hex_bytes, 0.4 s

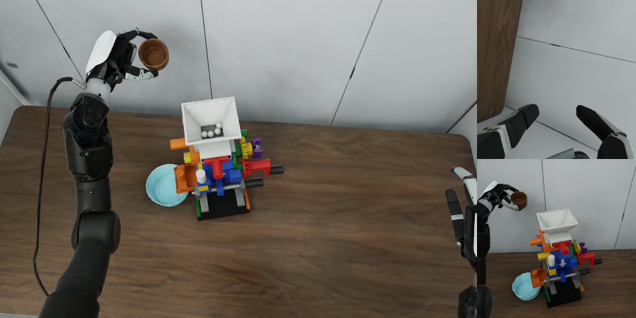R 375 630 260, -4 43 90, -21 -89 41, 39, tips -6 126 182, -7 184 178, -16 123 108, -30 128 112, -51 130 118. L -189 675 586, 82 50 27, -2 -45 89, 63, tips 52 120 170, 48 202 164, 39 129 100, 54 131 101, 76 130 103. Camera 1005, 0 90 44, 100 0 0

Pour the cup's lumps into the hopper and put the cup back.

8008008008008008008B7800800800800800800800800800800800800800800800AD77647FB6E57FF650D51800800800800800800800800800800800800800800800
